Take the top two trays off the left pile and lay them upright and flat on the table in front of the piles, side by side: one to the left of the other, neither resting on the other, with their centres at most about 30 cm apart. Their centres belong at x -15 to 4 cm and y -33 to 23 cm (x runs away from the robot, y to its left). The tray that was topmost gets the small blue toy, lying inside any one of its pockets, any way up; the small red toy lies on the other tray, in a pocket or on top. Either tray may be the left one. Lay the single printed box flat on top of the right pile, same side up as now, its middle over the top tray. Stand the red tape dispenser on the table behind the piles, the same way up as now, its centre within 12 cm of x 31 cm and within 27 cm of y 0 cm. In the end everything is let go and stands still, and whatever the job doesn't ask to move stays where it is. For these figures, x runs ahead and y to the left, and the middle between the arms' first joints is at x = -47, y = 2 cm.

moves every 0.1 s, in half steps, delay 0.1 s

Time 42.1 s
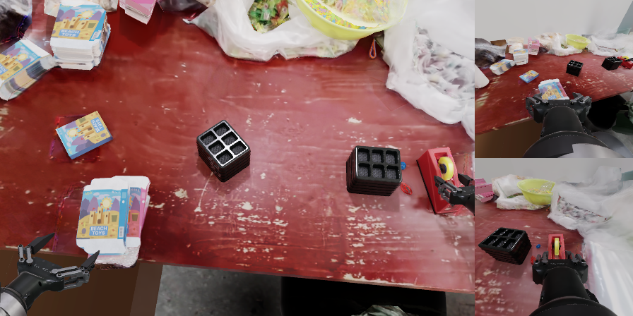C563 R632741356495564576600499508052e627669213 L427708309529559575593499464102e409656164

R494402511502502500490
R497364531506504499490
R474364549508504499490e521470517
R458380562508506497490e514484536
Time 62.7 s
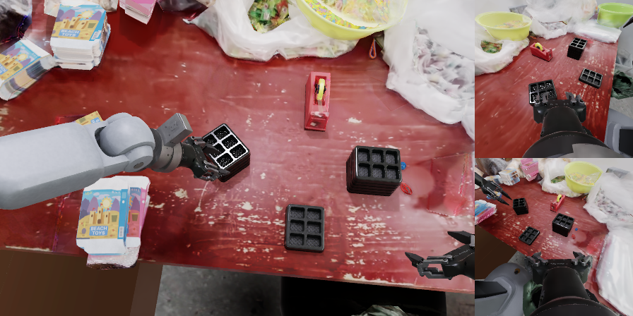C563 R599713306478582554592499539101e640604195 L498724360556578527543501410058e389623296

L468488528500488500500
L475488522502492500500
L479498518500490500500
L484504515500488500500e500492500
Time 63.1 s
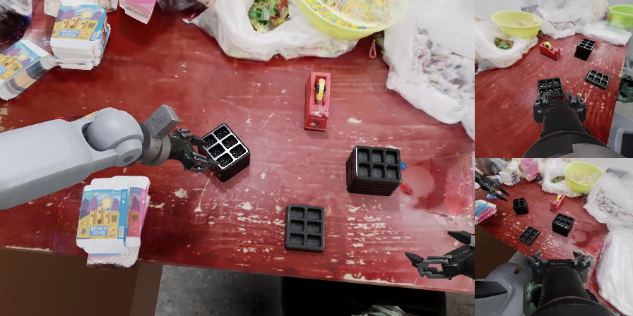C563 R599713306478582554592499539101e640604195 L492722365554578532550501413058e387622294

L488508510500488500500e500492502
L491508506500492500500
L496504503500494498500
L494506503500492500500
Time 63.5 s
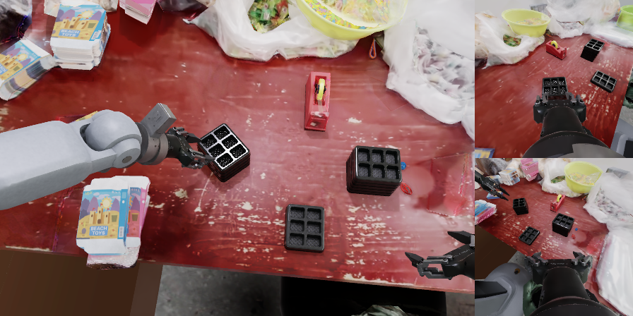C563 R599713306478582554592499539101e640604195 L489723367551578536556501417058e387622294

L492508503500492500500
L494506503500494498500
L496504501e502490502
Le503488504
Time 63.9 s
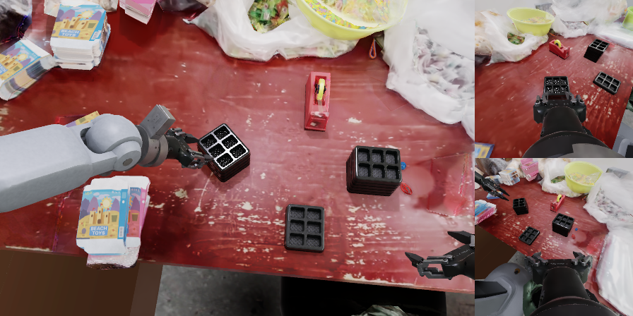C563 R599713306478582554592499539101e640604195 L488725368550578538560501420058e386622293

hold
hold
hold
L513516506
L524530512
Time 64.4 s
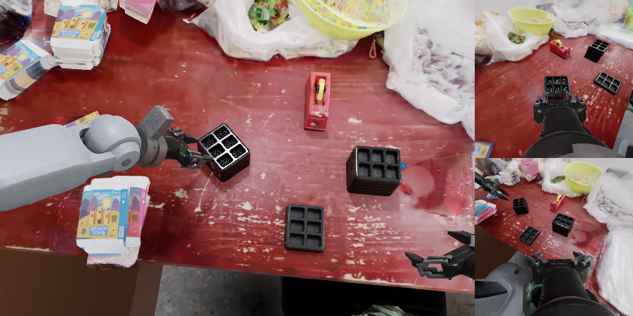C563 R599713306478582554592499539101e640604195 L488725368550578538560501420058e387621294

L523534514
L515528516
L508516511
L507514507
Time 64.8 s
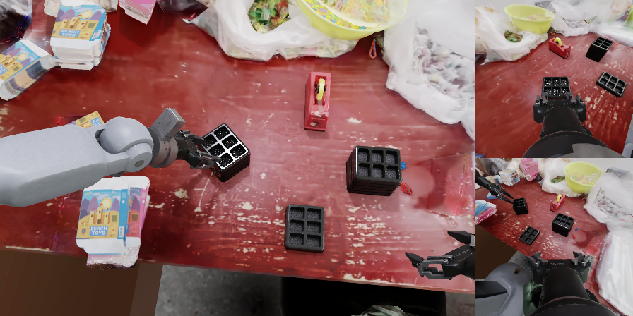C563 R599713306478582554592499539101e640604195 L493731370550578538560501420058e392624298

L506512509
L507514507
L505512507
L507510505
